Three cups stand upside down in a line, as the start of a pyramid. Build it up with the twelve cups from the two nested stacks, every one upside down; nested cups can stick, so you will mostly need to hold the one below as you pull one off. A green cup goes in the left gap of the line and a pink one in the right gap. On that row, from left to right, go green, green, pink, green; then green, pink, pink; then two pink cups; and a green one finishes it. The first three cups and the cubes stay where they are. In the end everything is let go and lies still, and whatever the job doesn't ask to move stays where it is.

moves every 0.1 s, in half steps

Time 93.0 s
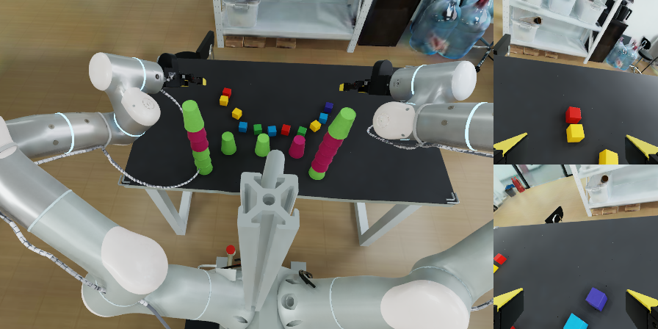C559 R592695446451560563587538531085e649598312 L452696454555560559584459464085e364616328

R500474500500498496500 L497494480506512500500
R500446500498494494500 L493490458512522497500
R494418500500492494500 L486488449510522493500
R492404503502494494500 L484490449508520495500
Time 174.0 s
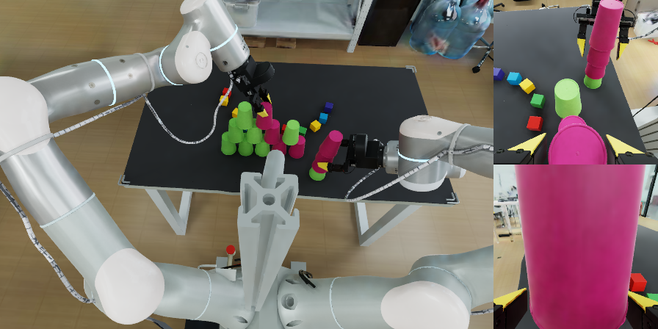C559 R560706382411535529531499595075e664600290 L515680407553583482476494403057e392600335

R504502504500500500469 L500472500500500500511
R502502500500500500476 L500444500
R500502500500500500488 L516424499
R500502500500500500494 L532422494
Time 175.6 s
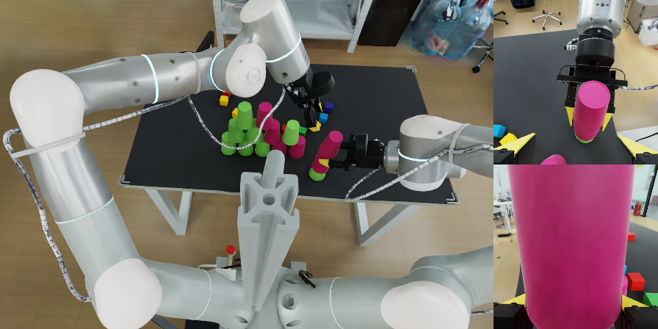C559 R560707382411535530531499595054e664600290 L553672387552584486478497403071e411597339

L546506469
L539502477
L535500486502502500500
L533500484
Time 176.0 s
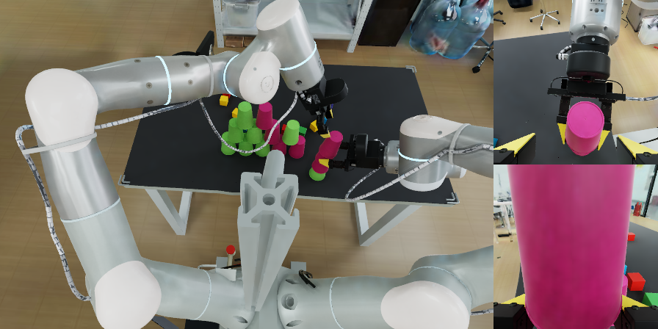C559 R560707382411535530531499595054e664600290 L560673383552585486477498403071e417597340

L529500484
L523500488
L519498491
L516496493
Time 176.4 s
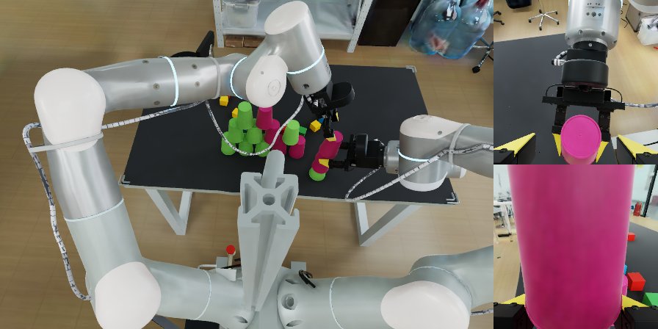C559 R560707382411535530531499595054e664600290 L563674381551585486476498403071e420597340

L516496493502500498500
L516496495
L513498491
L513500491
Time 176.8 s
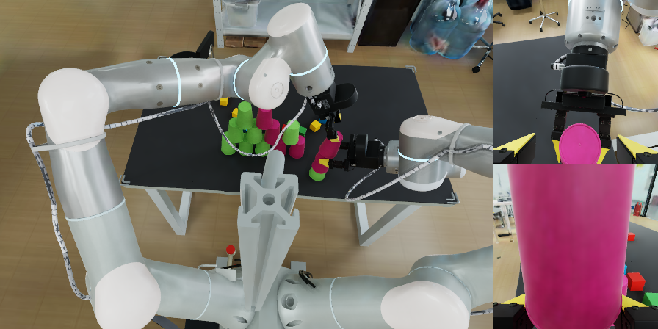C559 R560707382411535530531499595054e664600290 L566674380552584486476499403071e421597341

L510496493
L506496498
L504494500
L502494500
L502494500
L502494500
L502496500
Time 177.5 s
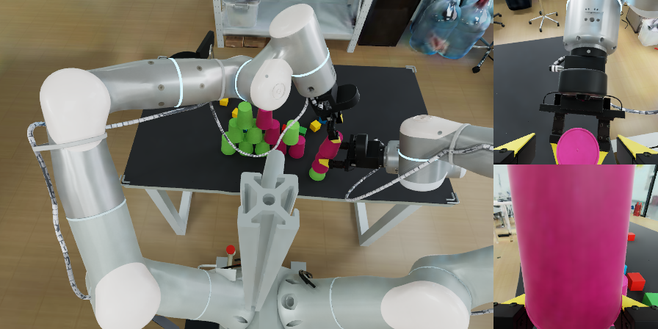C559 R560707382411535530531499595054e664600290 L566674379552584486476499403071e422597341

hold
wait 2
L500510500
L502524500
L500548496
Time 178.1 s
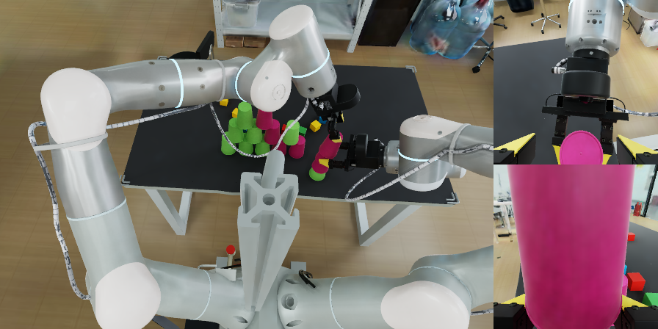C559 R560707382411535530531499595054e664600290 L567675380553584488477501403071e422598341

L497568492500500502500
L495556492
L493538492
L498516498498500502469
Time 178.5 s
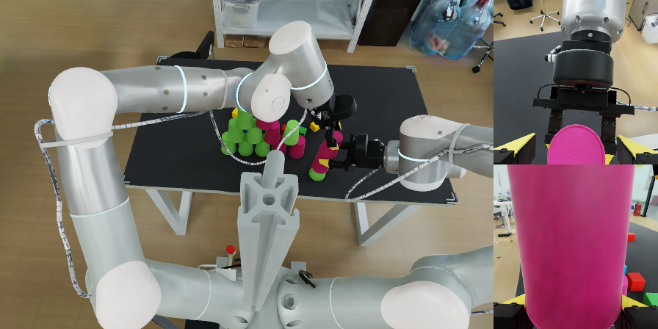C559 R560707382411535530531499595054e664600290 L567682379553584488477501403065e423599343

L498508498498500502469
L498504498498500500481
L498502500500500500495
L498492500500500500495
L498480500500500500495
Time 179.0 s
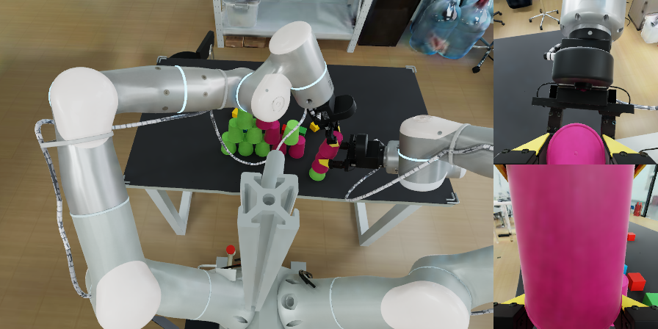C559 R560707382411535530531499595054e664600290 L567683379552584487476500403046e423599343

L498444500500500500505
L500412502
L504430504
L504466506
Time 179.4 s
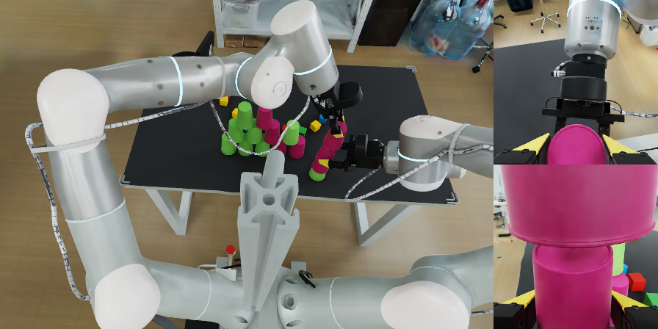C559 R560707382411535529531499595054e664600290 L567671379552584488476500403046e422596340

hold
L498504500
hold
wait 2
R500500502500500500514 L481502513
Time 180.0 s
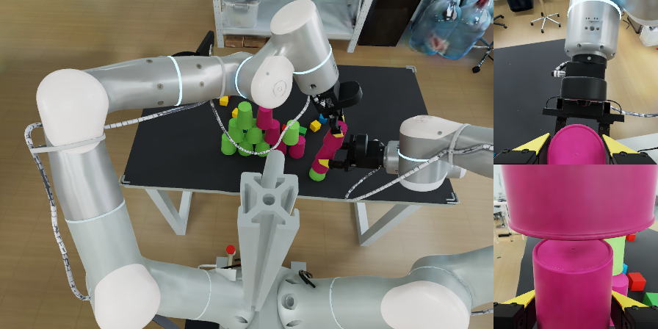C559 R560707382411535530531499595056e664600290 L566671379552584487476500403046e421596339

R500500502500500500507 L462502527
R500500500500500500527 L445500542498498500500
R500500500500500500522 L437498550
R500500500500500500513 L445496546498498498500
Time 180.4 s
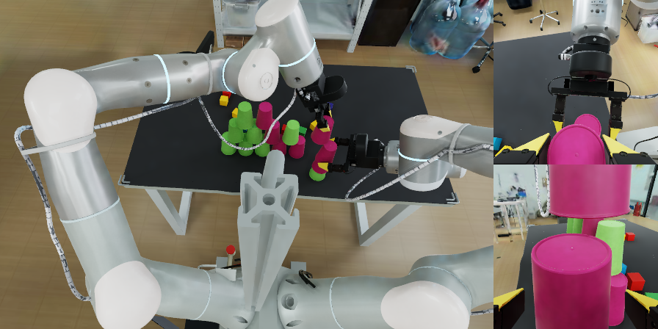C559 R561707382411535530531499595084e664600290 L557671386552584486475499403046e415597339

R500516498 L445496546496498498500
R500530498 L441498546
R500534500 L447496546
R502546502 L445496548498496500500
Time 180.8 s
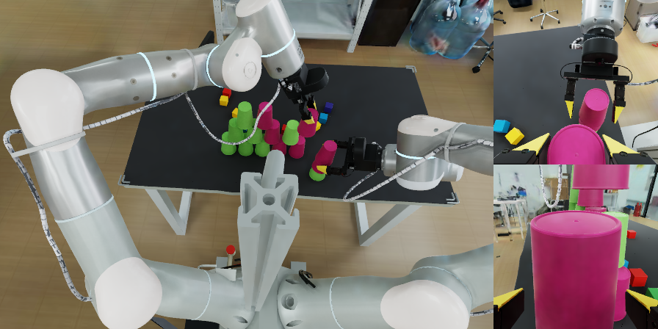C559 R560711382411535530531498595084e662600294 L547672393552584484475497403046e409598339

R500560500 L441498548
R502560500 L445498548
R504536500 L449504544
R504514502 L456508537498498498500
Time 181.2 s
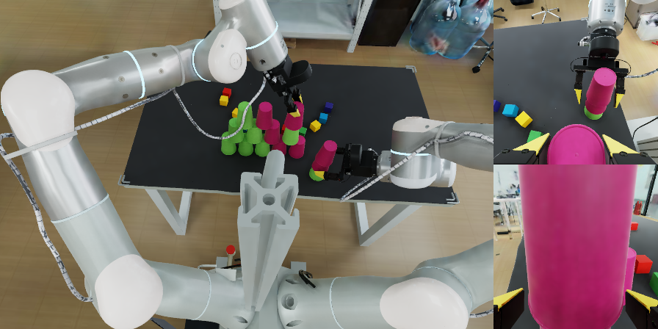C559 R560720382411535530531499595084e660601301 L537673400552584484475496403046e405599339

L462510533
L470508526
L481512517
L489516511
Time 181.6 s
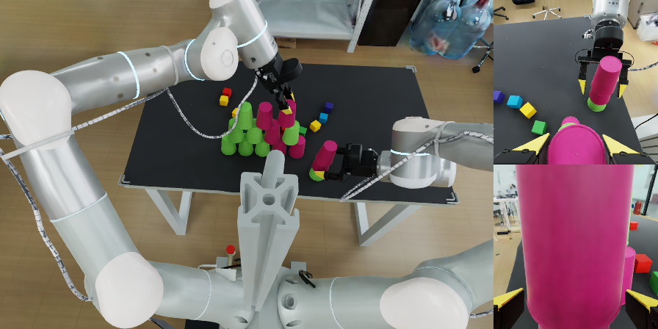C559 R560720382411535530532499595084e660601301 L533675405552584483476496403046e402600340

L492518507
L494518502
L496516500
L498514500
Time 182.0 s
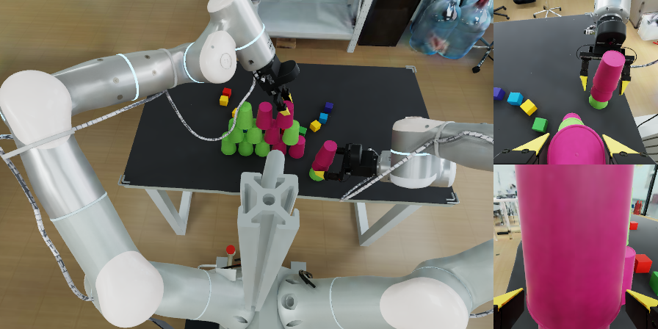C559 R560720382411535530531499595084e660601301 L532677405553583484476496403046e402601340

L498514500
L498514502
L496514502
L498508500
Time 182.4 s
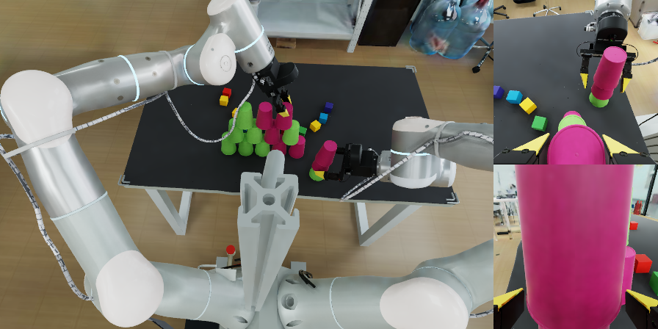C559 R560720382411535530531499595084e660601301 L531680406552584483476496403046e401601341

L500504500
hold
hold
R500500500500500500486 L500502500500500500518
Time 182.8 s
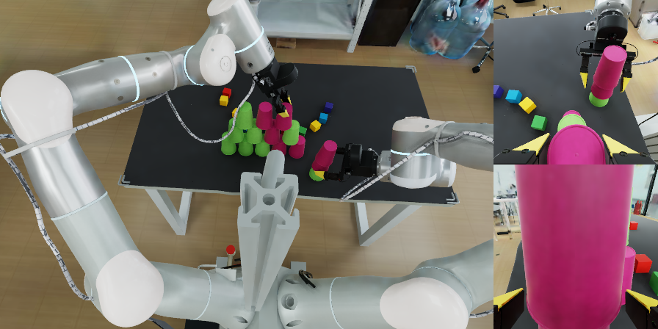C559 R560720382411535530531499595081e660601301 L531680406552584483476496403049e401601341

R500502498500500498486 L502500500500500500518
R500502498500500498469 L502478500500500500511
R498500498500500500476 L500454500
R498500498498500500488 L506434500
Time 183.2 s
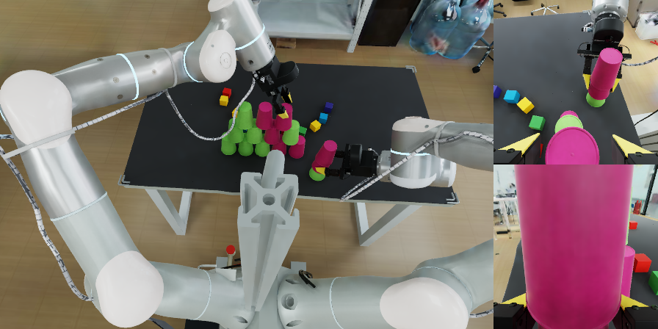C559 R560720382411535530532499595054e660601301 L531676405551584482476494403062e402601340

R498500498498500500494 L512426499
R498500498500498500494 L533458482504500500509
R500500500500500500494 L552488466504500500509
R500500500500500500504 L542504465502502500505
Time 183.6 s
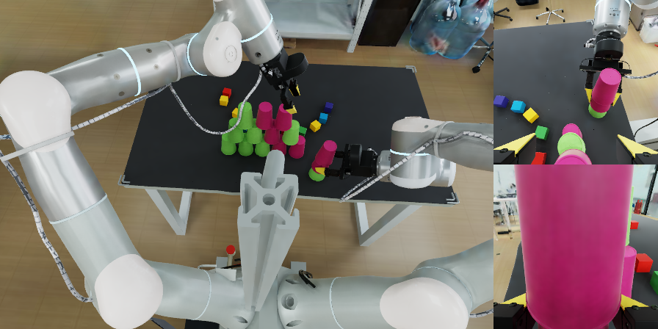C559 R560720382411535529531500595054e660601301 L537670402552584485477496403071e404599339

L543518459
L549524460502502500500
L547528459
L551532452
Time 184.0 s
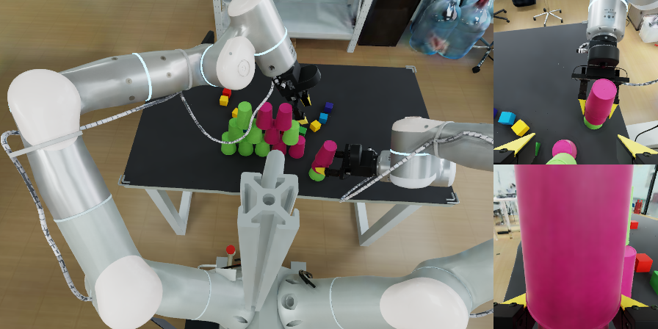C559 R560720382411536529531500595054e660601301 L545674396553584486477498403071e408599340

L553532454
L547530457502502502500
L549532454
L549530456
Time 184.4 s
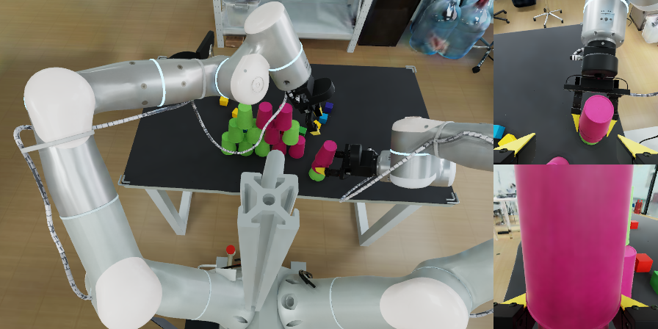C559 R560720382411536529531500595054e660601301 L555679389553584487478499403071e414599342

L543532459
L528522472
L523518478
L521514483
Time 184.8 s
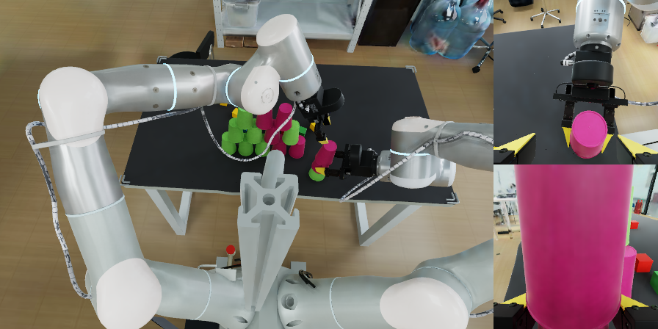C559 R560720382411536529531500595054e660601301 L560682385552584487477499403071e418600343

L521516481
L517514483502502500500
L513510487
L511508487
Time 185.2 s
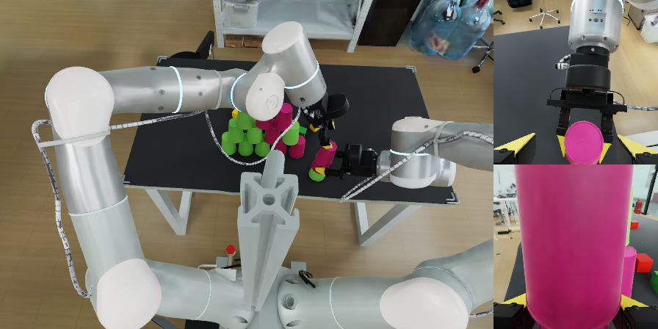C559 R560720382411536529531500595054e660601301 L564685382552584487476500403071e421600344

L509508491
L509508491
L507506491
L509506491
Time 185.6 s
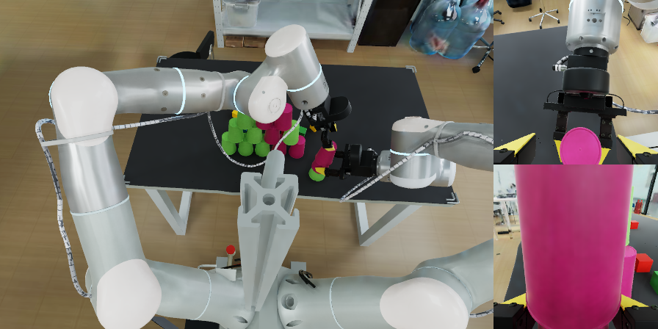C559 R560720382411536529531500595054e660601301 L565686380552584487476500403071e422601345

L508504493
L504504496
hold
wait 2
L500512498
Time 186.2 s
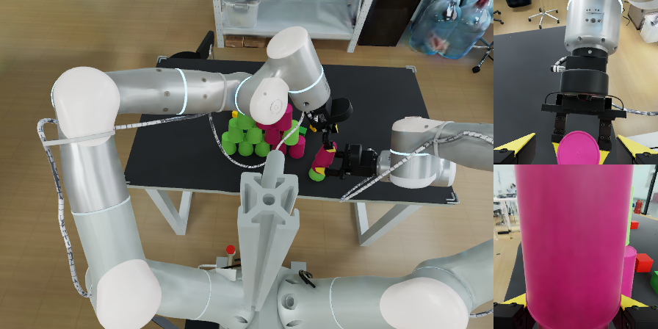C559 R560720382411536529531500595054e660601301 L566687380552584487476500403071e423601345

L500526498
L498548496
L496562496
L496550494
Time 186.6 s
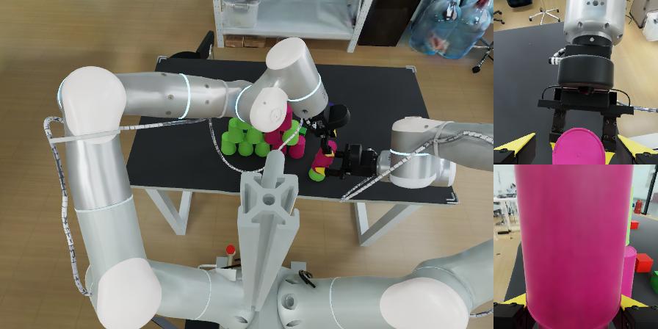C559 R560720382411536529531500595054e660601301 L566694380553584487476500403071e424603347

L496532494
L500510500500500502469
L500502500500500502469
L500498502500500500482
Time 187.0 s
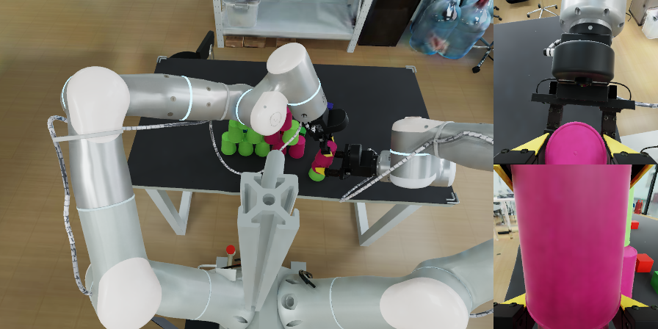C559 R560720382411535529531500595054e660601301 L566697379552585487476500403046e425604348

L500496500500500500494
L500486500500500500494
L500474500500500500494
L502438502500500498504
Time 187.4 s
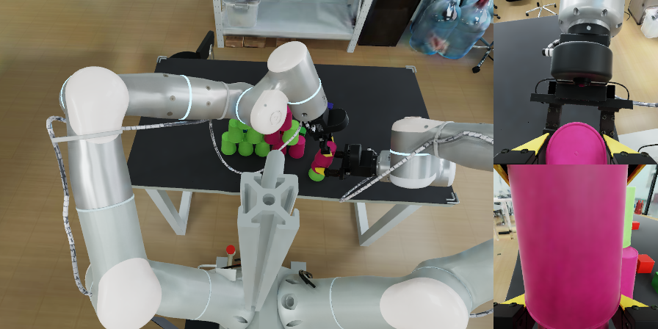C559 R560720381411535529531500595054e660601301 L565695379551585486476498403046e425603347

L504406504
R502502502 L507424508
L505460508
L500492502
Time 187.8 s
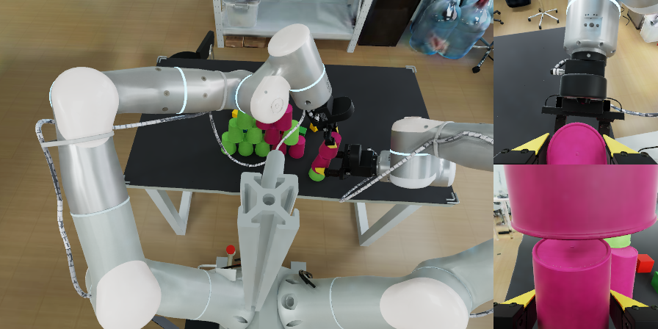C559 R560720381411535529531500595054e660601301 L566685379552584487476500403046e423600344

hold
hold
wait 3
R500500500500500500514 L498474500
R500500500500500500507 L498450500
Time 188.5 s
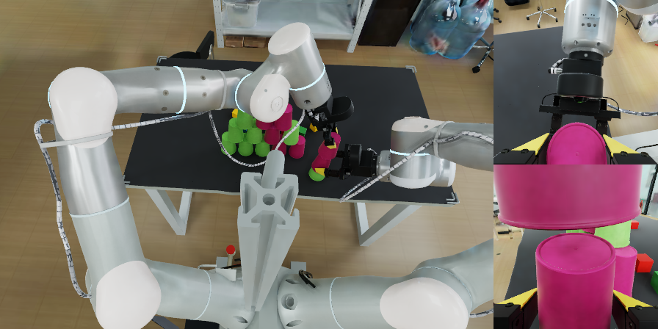C559 R560720382411535529531500595061e660601301 L565683379551585486476498403046e422599343

R500500500500500500527 L493426513
R500500500500500500522 L485418519500498498500
R500500500500500500513 L485436519
R500516500500500498500 L474446528
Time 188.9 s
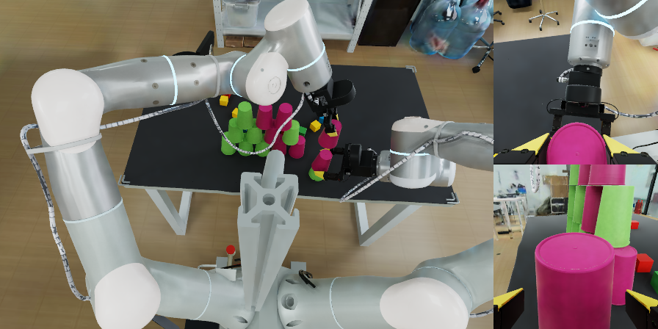C559 R560720382411536529531499595084e660601302 L562671381551585485476497403046e419596339

R500534500 L458452531
R500538500498500496500 L458454535
R500548500496502494500 L451460542500498498500
R498560500498500494500 L443468542
